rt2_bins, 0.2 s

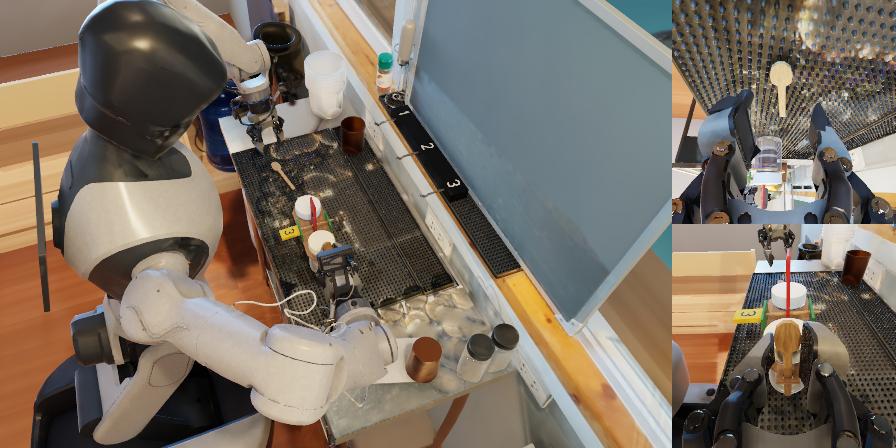R 327 -120 146, 4 100 1, 100 -4 0, 21. L 321 307 71, 7 -33 -94, 98 21 0, 43. Camera 106 -749 1082, 22 58 -78, 93 -36 0

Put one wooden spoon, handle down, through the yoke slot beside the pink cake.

0 128 128 124 128 128 128 255 128 128 128 128 128 128 162
